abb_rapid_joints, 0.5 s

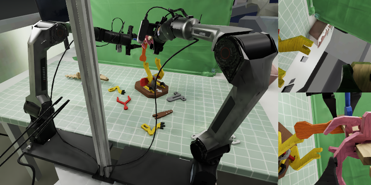R joints 39 81 -70 -28 22 -42, 369 -46 315, 80 42 -42, 50 -8 86, 65. L joints -12 107 -84 -88 41 -14, 488 47 252, 57 -77 -29, 48 3 88, 24. Camera -390 -207 531, 81 25 -54, 29 -96 0
T_ROB_R: MoveAbsJ [39.0,80.6,-69.9,-27.9,21.8,-41.7], vmax, fine, tool0;
T_ROB_R: g_MoveTo 65.2;
T_ROB_L: MoveAbsJ [-11.7,107.4,-83.9,-87.9,40.8,-14.3], vmax, fine, tool0;
T_ROB_L: g_MoveTo 23.7;

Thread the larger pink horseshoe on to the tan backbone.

T_ROB_R: MoveAbsJ [39.2,80.7,-69.0,-29.9,21.3,-37.4], vmax, fine, tool0;
T_ROB_R: g_MoveTo 23.5;
T_ROB_L: MoveAbsJ [-11.7,107.4,-83.9,-87.9,40.7,-13.7], vmax, fine, tool0;
T_ROB_L: g_MoveTo 0.0;
